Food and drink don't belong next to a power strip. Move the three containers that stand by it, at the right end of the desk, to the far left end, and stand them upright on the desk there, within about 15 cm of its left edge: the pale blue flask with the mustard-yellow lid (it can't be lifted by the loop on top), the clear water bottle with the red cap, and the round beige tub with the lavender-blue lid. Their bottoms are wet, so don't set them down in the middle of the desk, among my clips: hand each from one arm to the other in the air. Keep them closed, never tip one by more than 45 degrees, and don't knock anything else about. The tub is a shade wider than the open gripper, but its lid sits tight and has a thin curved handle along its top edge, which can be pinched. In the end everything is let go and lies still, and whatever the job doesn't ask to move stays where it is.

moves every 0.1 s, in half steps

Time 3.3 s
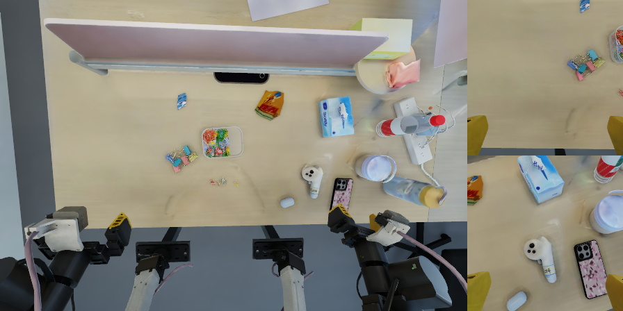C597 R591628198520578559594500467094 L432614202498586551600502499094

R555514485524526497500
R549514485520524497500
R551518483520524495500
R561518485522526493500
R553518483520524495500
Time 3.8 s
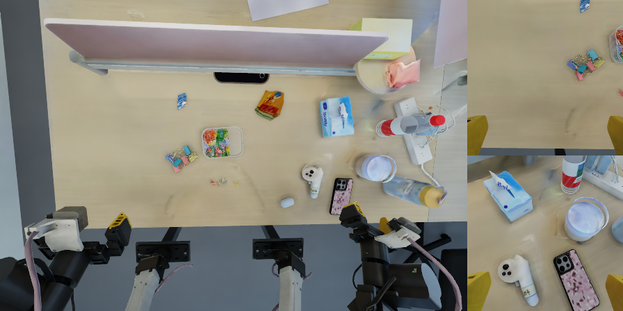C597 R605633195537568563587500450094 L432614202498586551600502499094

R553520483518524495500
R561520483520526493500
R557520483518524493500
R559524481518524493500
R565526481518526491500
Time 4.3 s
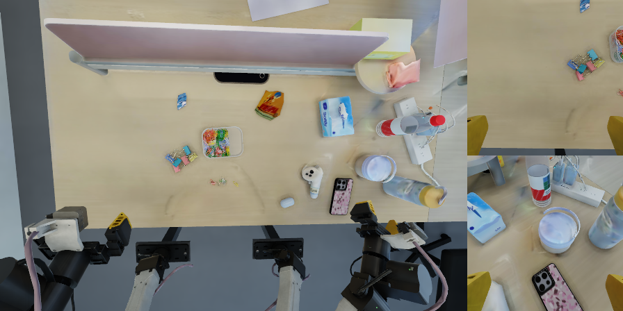C597 R618638193552557564578500437094 L432614202498586551600502499094

R565528479516526493500
R565538479514526495500
R571540478514528493500
R575544474512530491500
R551534479508524498500
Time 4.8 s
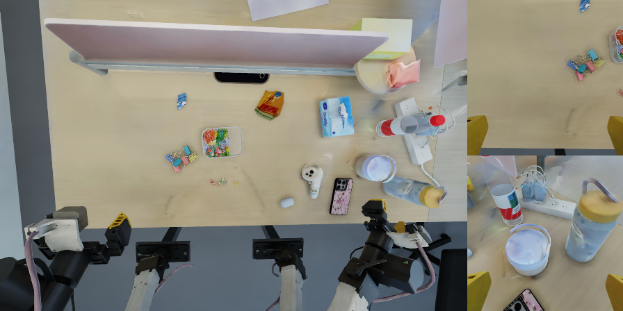C597 R633644190566545560567500425094 L432614202498586551600502499094

R551534477506522498500
R557524479510522493500
R559530477508524494500
R547534479506522498500
R531522482504516498500
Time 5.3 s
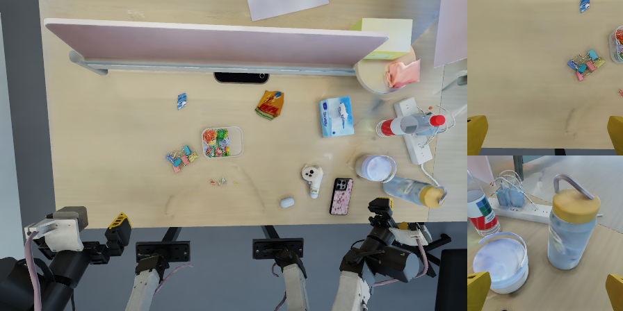C597 R643650188575539553558500418094 L432614202498586551600502499094

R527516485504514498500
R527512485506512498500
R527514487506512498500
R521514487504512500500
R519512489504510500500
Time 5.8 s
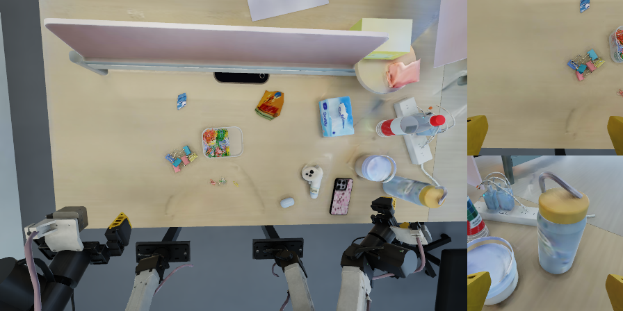C597 R648652187579536550554500416094 L432614202498586551600502499094

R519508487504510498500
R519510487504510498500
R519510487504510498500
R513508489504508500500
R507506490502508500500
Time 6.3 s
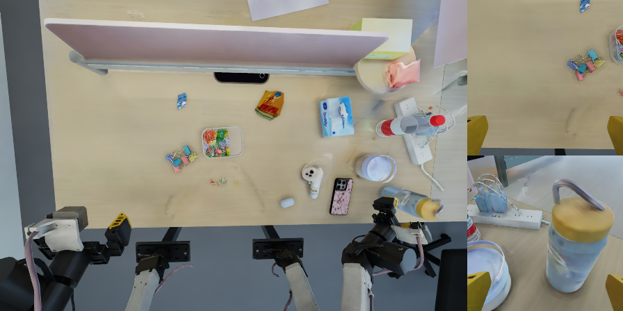C597 R651653186581534548551500414094 L432614202498586551600502499094

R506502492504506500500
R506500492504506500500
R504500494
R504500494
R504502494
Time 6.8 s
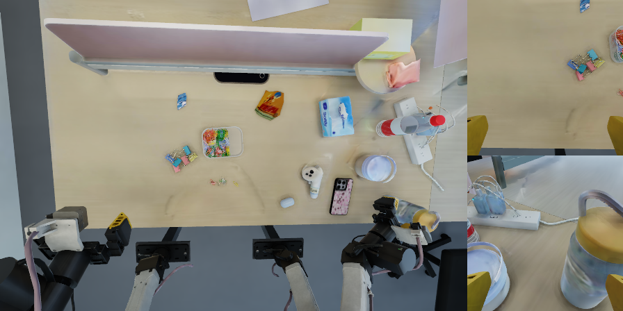C597 R651653185581534547550500413094 L432614202498586551600502499094

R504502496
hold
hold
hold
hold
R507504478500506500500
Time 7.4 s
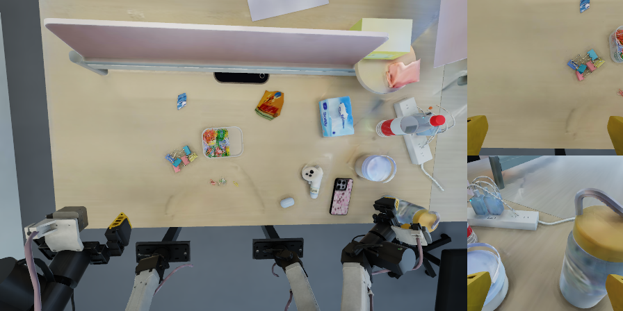C597 R651654184582533546548501412094 L432614202498586551600502499094

R512508459500510500500
R511510451498512500500
R510508461500510500500
R505500480
R505498482500504498500
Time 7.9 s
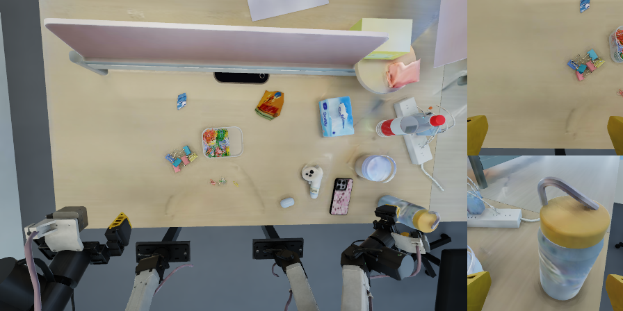C597 R654656176586534539541501409094 L432614202498586551600502499094

R503500484500504500500
R503502482500504500500
R503500484500504500500
R503500484
R503498486500504498500
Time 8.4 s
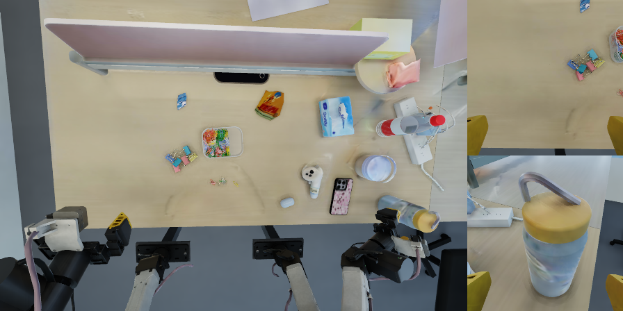C597 R655657172587534536538501407094 L432614202498586551600502499094

R503500486
R502500492
hold
hold
R498500504
R498500504
R498500504
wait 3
R527508513
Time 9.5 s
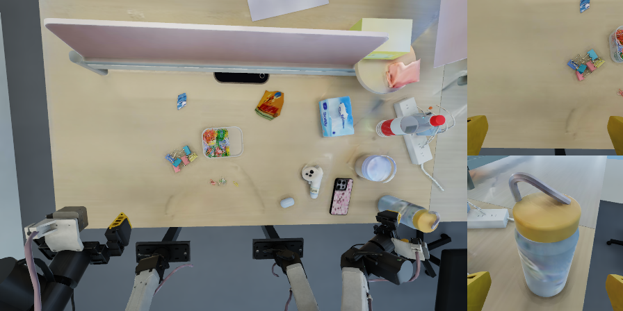C597 R656657170588533534536501407094 L432614202498586551600502499094

R551516523
R568518528
R563492527
R557480525504500492500
R551480523504500492500
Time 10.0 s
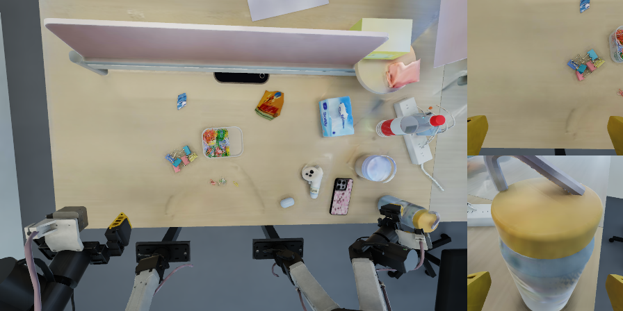C597 R665664173587537534536501407094 L432614202498586551600502499094

R547482522502500494500
R541482518502500494500
R537478516502500494500
R535482514502500494500
R533482512502500494500
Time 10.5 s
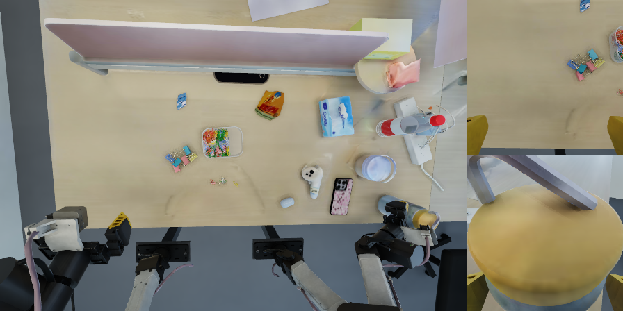C597 R670665175587537534536501407094 L432614202498586551600502499094

R531482512502500494500
R531480514504500494500
R529476514504500492500
R523476511504500494500
R519476509502500494500
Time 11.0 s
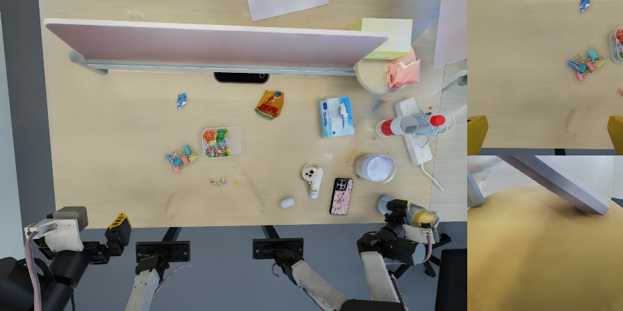C597 R673666176587537534536501407094 L432614202498586551600502499094

R517474509502500494500
R517476509502500494500
R517476509502500494500
R512482505
R506492502
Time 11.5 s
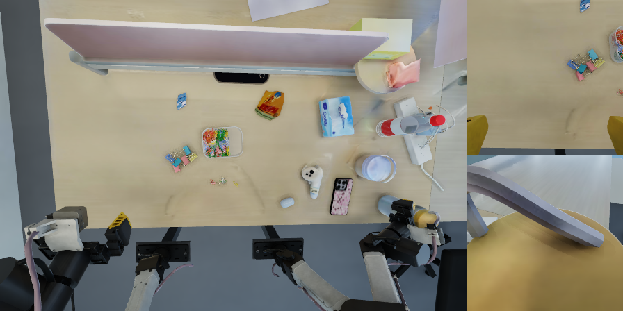C597 R675663177588534534536501407094 L432614202498586551600502499094

hold
hold
hold
R500502502500500500474
R500502502500500500474
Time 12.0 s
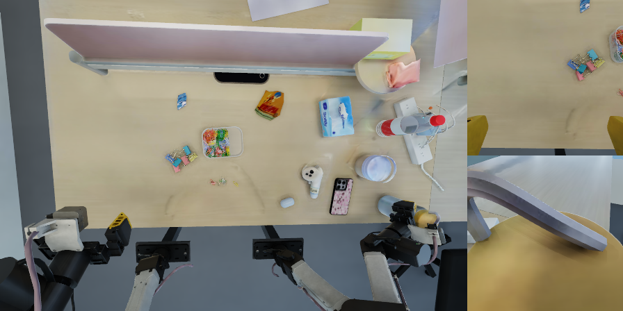C597 R675663177588533535537501407083 L432614202498586551600502499094

R500502500500500502486
R500502500500500500486
R498502500500500500486
R498472500
R498442498
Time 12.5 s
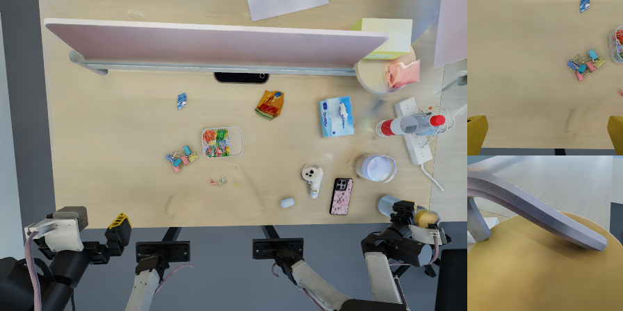C597 R675663177587536534537501407083 L432614202498586551600502499094

R498412498
R496410498504500494490
R502384500505502486490
R508354504509502479490
R510358503509502476490
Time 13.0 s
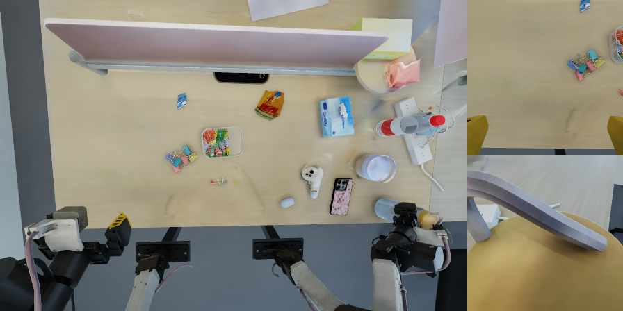C597 R673660177582546533537501407083 L432614202498586551600502499094

R514334503512502471490
R510356503511502473490
R506376502511502473490
R494366504511498475490
R482348507509494478490
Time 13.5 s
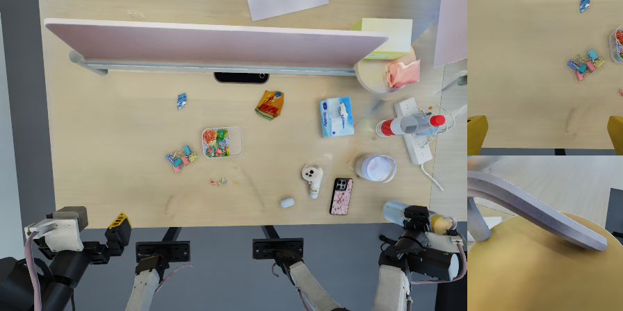C597 R673653177582547533537501407083 L432614202498586551600502499094

R486348509511494473490
R499354510514494467490
R497376510512494471490
R467392518511482477490
R439386523511472477490
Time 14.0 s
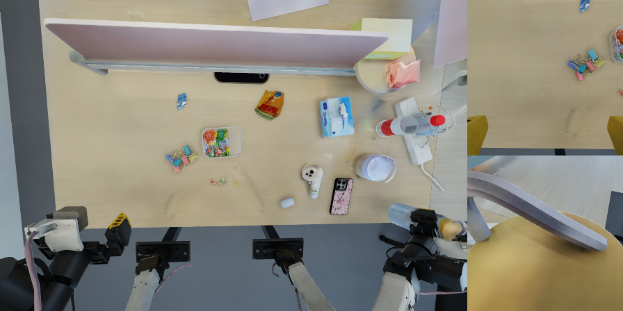C597 R671644178582545537540502408083 L432614202498586551600502499094

R433382526511470475490
R419400528511466477490
R407438529507462486490
R404462531505460490490
R400464535507458490490 L506502502504504500500
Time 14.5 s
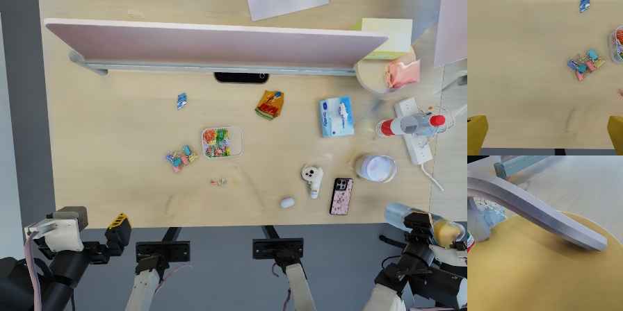C597 R658636182575541553557503418083 L432614202498586551600503499094

R398454535509456485490 L512506503508510500500
R400452533509458485490 L516508503510512499500
R398452535509456485490 L526506503514520499500
R394458536507456488490 L534506504516524497500
R398462533507456488490 L538506502516526497500
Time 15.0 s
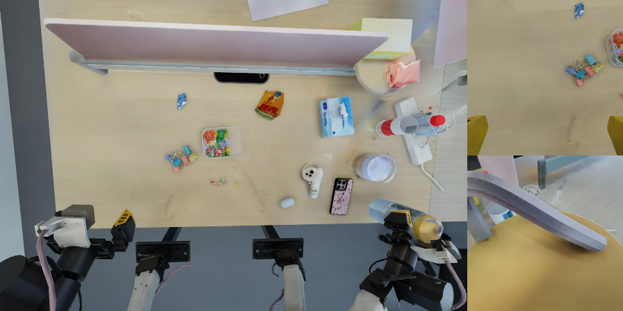C597 R641635187560540569574505433083 L433617204501582557600503493094

R398464533509456487490 L540508504516528497500
R396464534509454487490 L542508504518530495500
R396468532507456488490 L540510504516530495500
R394468532509456487490 L542510504516530495500
R391470530509454487490 L542508504518530493500
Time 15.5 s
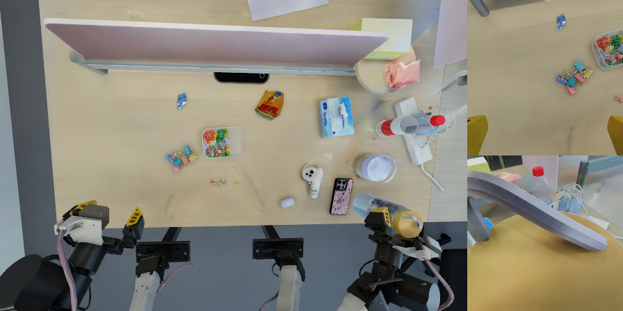C597 R624634192543538582588505452083 L438620205511576564598503480094

R397472527509456489490 L542508502518530493500
R395474528510456491490 L542506502518530493500
R391476528510456491490 L544508504518530493500
R395478526510456491490 L542508502516530493500
R395478524510456491490 L544508502516530491500
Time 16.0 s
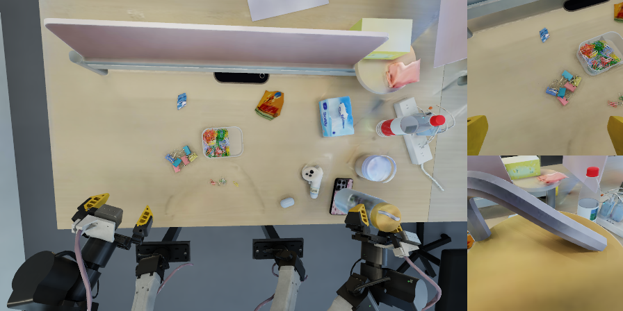C597 R607633197522538590596505474083 L443623207522569569594503467094

R395480522510456491490 L544506502518532491500
R397480519510458491490 L542506502518530491500
R395480520510456493490 L544506500517530489500
R393482520510456493490 L544506500517532489500
R399484517510458495490 L542506498515530489500
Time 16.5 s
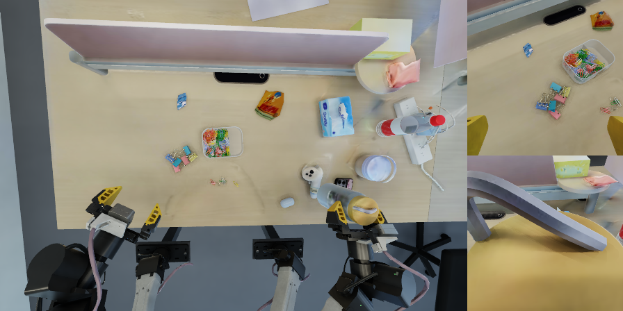C597 R589633203500537593600505499083 L449626208536560571588502453094

R399484515510458495490 L542506500515530489500
R397486515510458497490 L542504500517530489500
R401488513510460497490 L540504498515530487500
R398488511510460499490 L542504496515530487500
R398486511510460499490 L542506498515532487500
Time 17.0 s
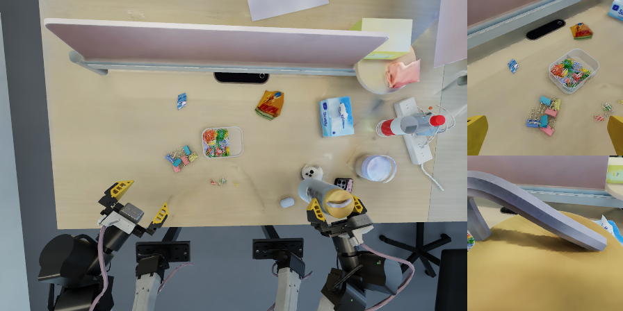C597 R572633207477537590597505523083 L454629210550551570581502441094

R404484509510460499490 L540508498513530487500
R406484509510462499490 L540510498513530485500
R406486511510460499490 L542512498513530483500
R411486513510462499490 L542512496511530483500
R413486513508464502490 L542512496509530483500
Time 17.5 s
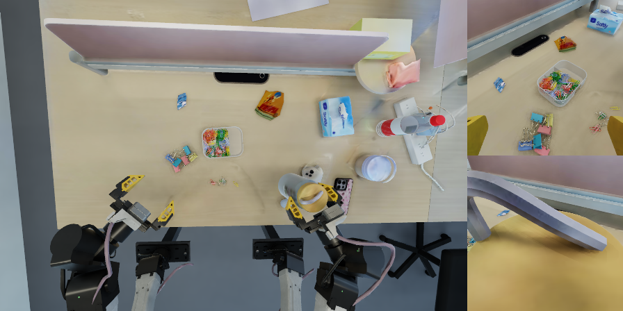C597 R554634211456537582589505546083 L459631212562541567572503431094

R409482513510462501490 L544512496509532483500
R414478511510464501490 L542512494509530483500
R415474513510464501490 L544512494509532483500
R413466515512464501490 L544512494509532481500
R417456516516464501490 L542512492507530484500
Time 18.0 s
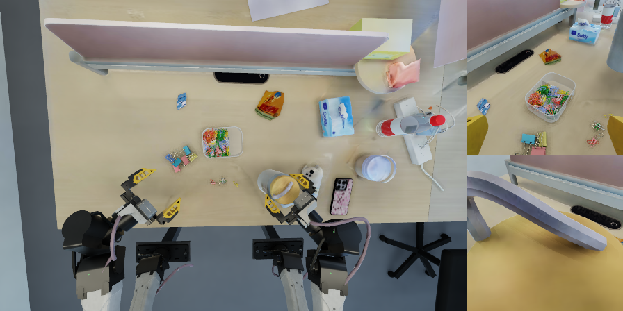C597 R536638214437539567575507566083 L464634213575531559561503421094

R417450516518464503490 L542514490505530482500
R415450517518462503490 L542512490507532482500
R417452512516462503490 L540514490503530480500
R412452511516460505490 L539514488501530480500
R409450513518458505490 L539514488499530478500
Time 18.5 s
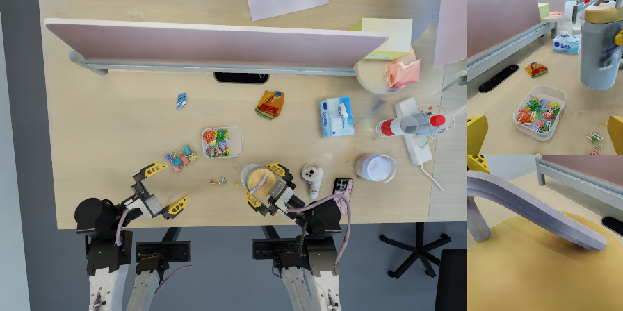C597 R520639219425540552560508580083 L469636215585520549549506413094

R412448511518460507490 L537514488499530480500
R416448508518460507490 L535516486495528480500
R424448506517462509490 L533514486495526480500
R432446504517466509490 L529512484493524482500
R444448497517470509490 L525514483489522485500
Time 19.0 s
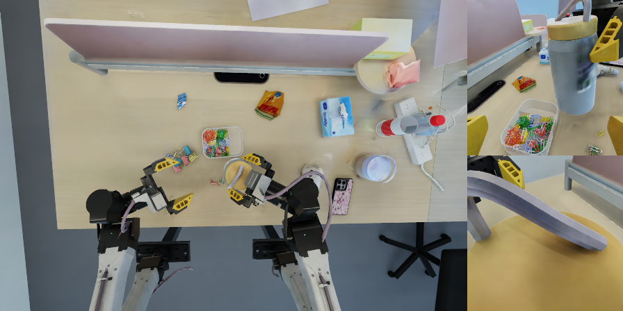C597 R506639223416539537543508590083 L474639216592510538538506407094

R452448495517474509490 L521510485489520487500
R458450494515476509490 L519508485491518488500
R464452492513478509490 L517510485491514490500
R468452492513480509490 L515510485492514492500
R469452490513480509490 L513510487490512493500
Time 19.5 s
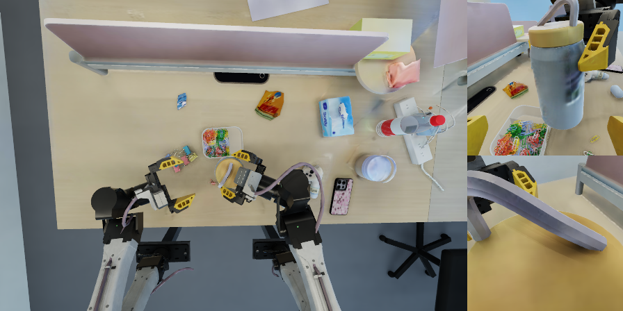C597 R500639224413538531536507593083 L476639216595506532532504405094

R470452492513480509490 L513508489494512492500
R469452490513480509490 L513508487494512494500
R473452489513482509490 L513512487488512495500
R479450487511484509490 L511510487492510496500
R485450487511488509490 L509508489494508496500
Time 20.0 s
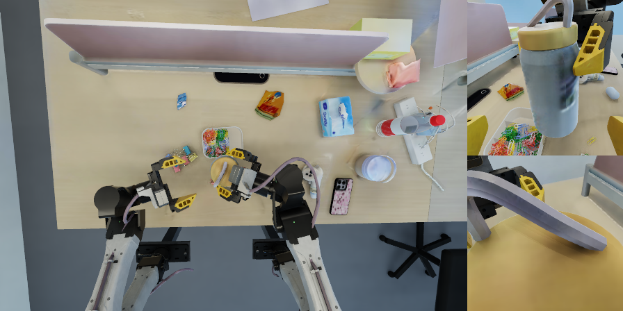C597 R498639225412538527531507595083 L477640216596504529529502404094

R487450487511488511490 L507504490496506496500
R487452487511488511490 L507506490494506496500
R487452487513488509490 L507508488492506496500
R489456489511490509490 L506506492496506498500
R491464490510494507490 L502502494
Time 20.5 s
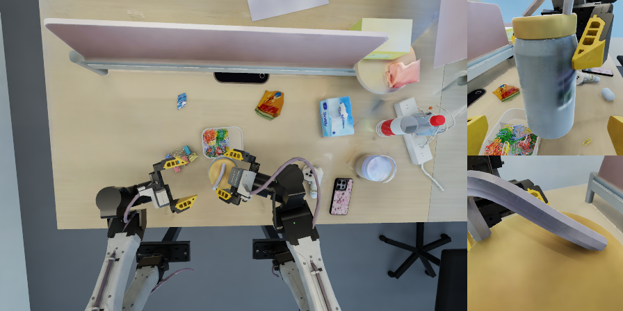C597 R496636224409535524527505596083 L478640215596503527527500404094

R498476492506496504490
R500482494
R502486496
R502490498
R502496498
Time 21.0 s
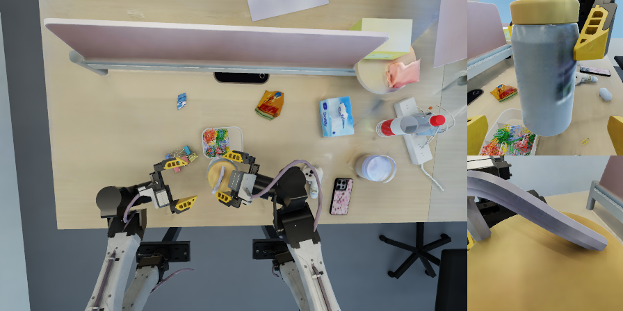C597 R496633223408533523526503597083 L478641214597503526526499403094

hold
hold
hold
hold
L528504509
